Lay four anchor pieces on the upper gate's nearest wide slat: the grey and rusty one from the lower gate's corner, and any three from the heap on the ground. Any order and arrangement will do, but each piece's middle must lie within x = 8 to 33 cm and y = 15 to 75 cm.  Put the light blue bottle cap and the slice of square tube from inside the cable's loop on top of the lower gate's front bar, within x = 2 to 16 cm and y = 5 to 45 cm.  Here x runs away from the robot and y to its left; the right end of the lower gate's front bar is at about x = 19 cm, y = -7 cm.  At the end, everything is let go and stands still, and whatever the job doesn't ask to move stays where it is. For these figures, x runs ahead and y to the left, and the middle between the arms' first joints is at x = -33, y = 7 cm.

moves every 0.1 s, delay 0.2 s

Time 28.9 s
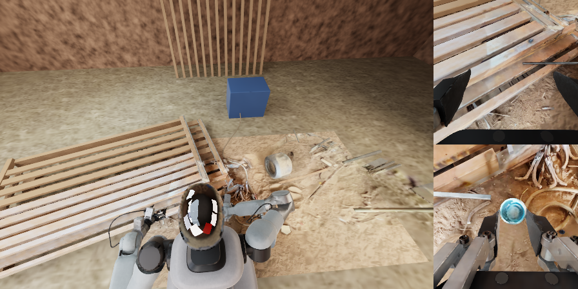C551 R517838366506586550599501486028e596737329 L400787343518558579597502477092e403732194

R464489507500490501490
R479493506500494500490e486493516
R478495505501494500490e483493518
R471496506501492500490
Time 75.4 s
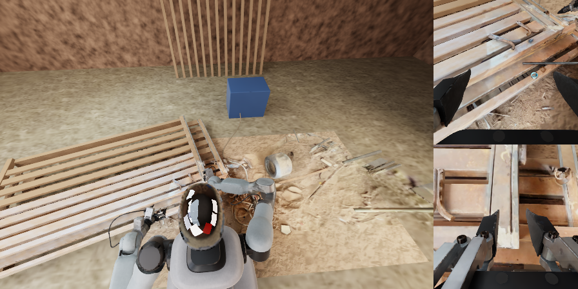C551 R477823420475574562593501537031e576733346 L400787343518558579597502477092e403732194

R534515493499503500500
R533517491499502500500
R534517493499503500500
R533518492499503500500
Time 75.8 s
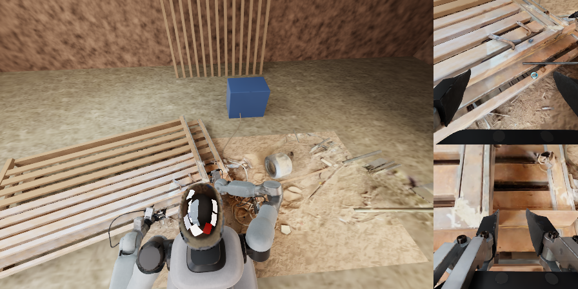C551 R493829418477574563595501532031e585733340 L400787343518558579597502477092e403732194

R533518493500503500500
R533519493e515496491
R533519492499502499500e514495491
R536517494499503499500
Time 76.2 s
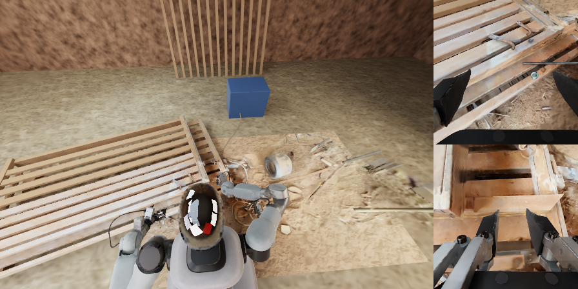C551 R505835415479574564596502529031e592733335 L400787343518558579597502477092e403732194

R535517495499503500500
R536519494499503499500
R535519494500504499500
R534519494500503500500
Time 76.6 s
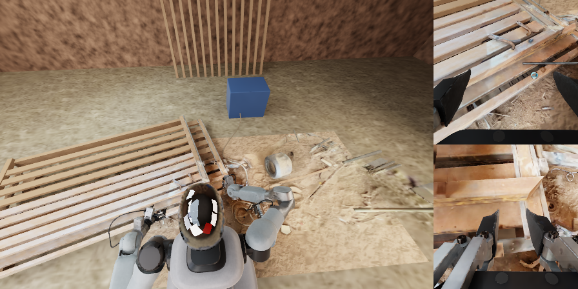C551 R519841414483575564597502525031e597732331 L400787343518558579597502477092e403732194

R534521493499503500500
R536520494499503499500
R535521494499503499500
R535522495499503499500
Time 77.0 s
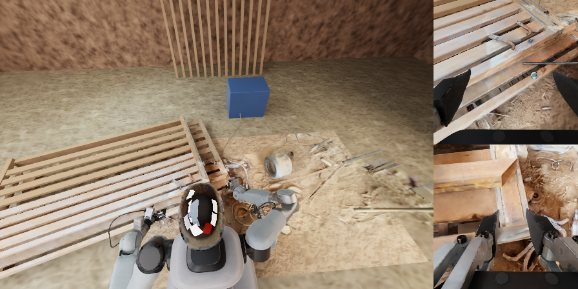C551 R530847412485575565598502521031e601732327 L400787343518558579597502477092e403732194

R534522494499503500500
R534522494500503500500
R535523494499504499500
R534523494499503499500e501502497
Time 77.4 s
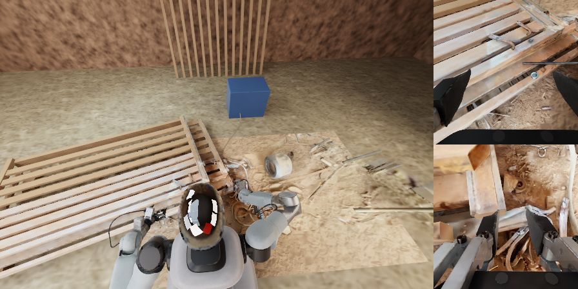C551 R544856411488575565599502516031e603733324 L400787343518558579597502477092e403732194

R534522496500503499500
R535523495499503499500
R533524495499503499500
R533524495500503499500
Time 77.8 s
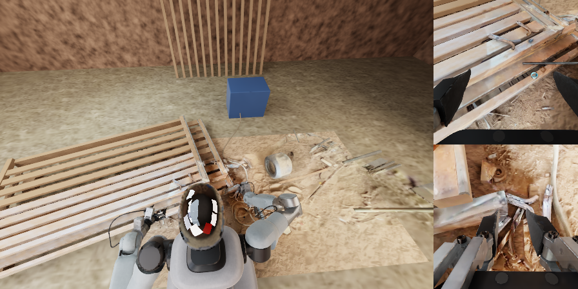C551 R557864409491576565599502512031e604735322 L400787343518558579597502477092e403732194

R532523495500503499500
R530521495499503499500
R520514497
R512514500
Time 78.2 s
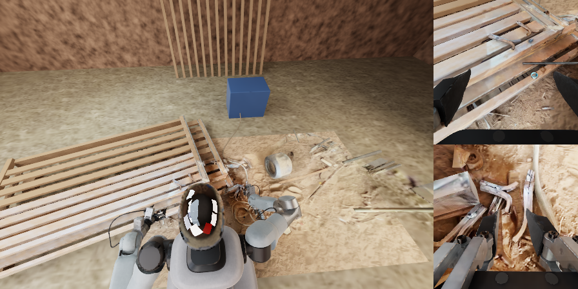C551 R569873408494576565600501507031e603738320 L400787343518558579597502477092e403732194

R508516501
R508516500500501500500
R508513501
R505511501
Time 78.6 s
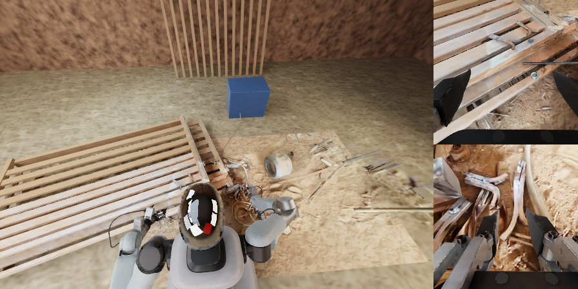C551 R573878408495576565600501506031e600742320 L400787343518558579597502477092e403732194

R504509500
R504508499
R504508499
R504507500
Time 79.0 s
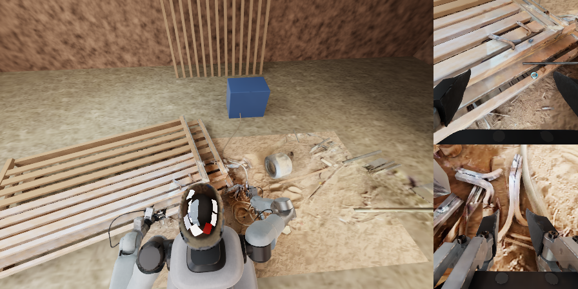C551 R574882409495576565600501506031e598745320 L400787343518558579597502477092e403732194

R504507500
R503505499
R501502499
hold
